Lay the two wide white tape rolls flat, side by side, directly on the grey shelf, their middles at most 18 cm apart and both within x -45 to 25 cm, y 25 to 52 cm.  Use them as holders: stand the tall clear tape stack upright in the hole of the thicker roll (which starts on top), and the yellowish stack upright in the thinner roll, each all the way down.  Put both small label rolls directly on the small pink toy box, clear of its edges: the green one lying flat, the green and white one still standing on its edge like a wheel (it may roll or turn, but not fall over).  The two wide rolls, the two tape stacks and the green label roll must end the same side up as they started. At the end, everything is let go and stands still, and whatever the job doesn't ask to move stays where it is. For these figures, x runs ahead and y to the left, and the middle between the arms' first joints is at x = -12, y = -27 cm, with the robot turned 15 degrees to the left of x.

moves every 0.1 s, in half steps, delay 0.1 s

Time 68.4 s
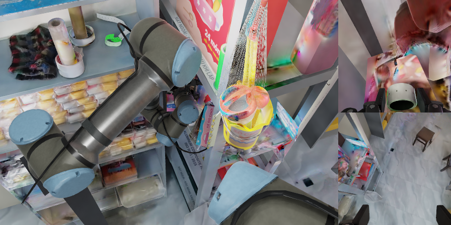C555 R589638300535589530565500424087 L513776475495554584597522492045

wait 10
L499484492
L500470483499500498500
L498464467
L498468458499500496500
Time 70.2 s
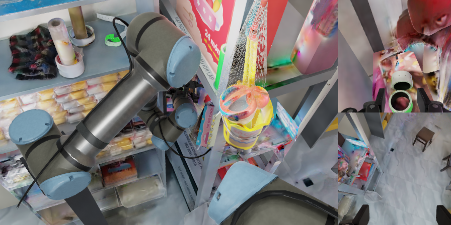C555 R589638300535589530565500424087 L512767461498557582598516492045

L473436394486498482540
L467436401486498482540
L467446423490496485539
L473460437494496490526
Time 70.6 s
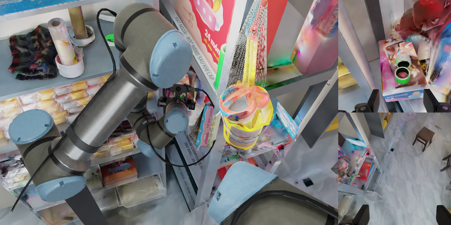C555 R589638300535589530565500424087 L508756443504563578600504492067

L485482467496498495514
L492492484
hold
hold
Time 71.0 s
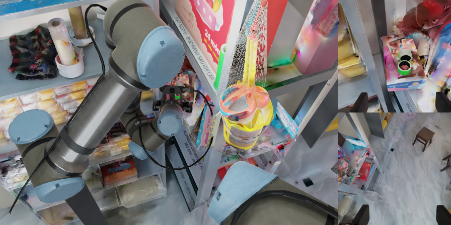C555 R589638300535589530565500424087 L505752437505565576600500493087

hold
hold
hold
hold
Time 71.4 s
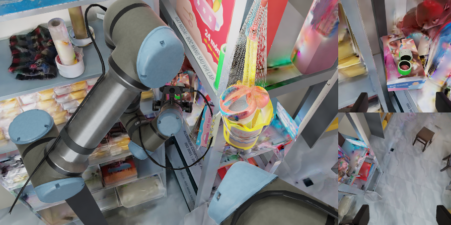C555 R589638300535589530565500424087 L505752437505565576600500493087

hold
hold
hold
hold
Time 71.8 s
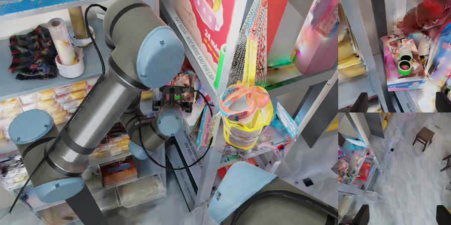C555 R589638300535589530565500424087 L505752437505565576600500493087

hold
hold
hold
hold
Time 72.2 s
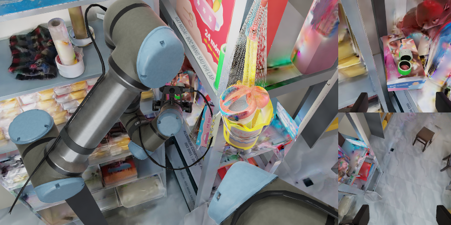C555 R589638300535589530565500424087 L505752437505565576600500493087

done
